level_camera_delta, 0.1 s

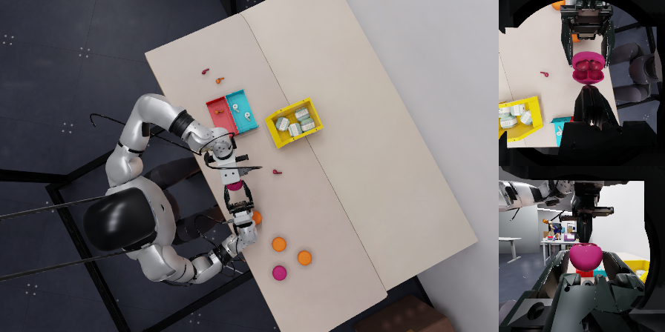R -43 924 18, -24 -26 93, 97 -3 25, 49. L -55 912 62, 13 90 -42, -97 3 -26, 0. Camera 1077, 0 100 8, 100 0 0

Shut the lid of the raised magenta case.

R500500500500500500457 L503490490501501500500
